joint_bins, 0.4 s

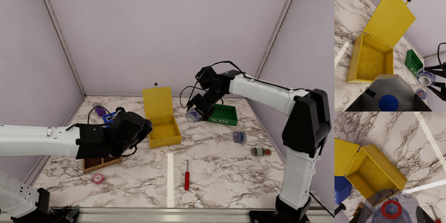R joints 34 111 102 -57 -8 70, 376 -127 168, 27 34 -90, -52 -74 -43, 61. L joints -66 83 56 -9 -39 -80, 264 86 201, 84 -30 -45, 16 -66 74, 58. Camera -163 4 643, 76 -1 -65, 0 -100 2

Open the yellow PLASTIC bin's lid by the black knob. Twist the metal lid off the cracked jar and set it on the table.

127 122 104 123 136 118 53 121 129 133 92 133 118 44
